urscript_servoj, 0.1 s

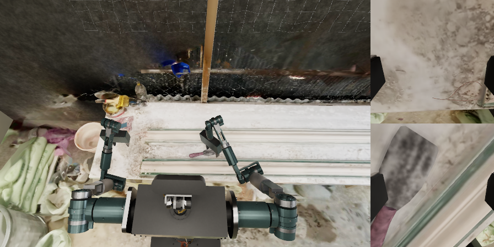R joints -58 97 65 -82 2 125 71, 426 -175 63, -15 -18 -97, -71 -67 23, 80. L joints -110 -88 103 -115 -10 133 -16, 434 412 132, 2 -1 -100, -4 -100 1, 80. Camera -103 -35 1325, 50 3 -86, 3 -100 -2
servoj([-1.0175, 1.6843, 1.1408, -1.4318, 0.0360, 2.1902, 1.2425]) # right
rq_move(0) # right
servoj([-1.9222, -1.5303, 1.8031, -2.0106, -0.1683, 2.3145, -0.2835]) # left
rq_move(0) # left

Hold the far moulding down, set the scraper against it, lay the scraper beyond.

servoj([-0.9778, 1.7533, 1.0410, -1.3396, -0.0166, 2.1681, 1.4453]) # right
rq_move(1) # right
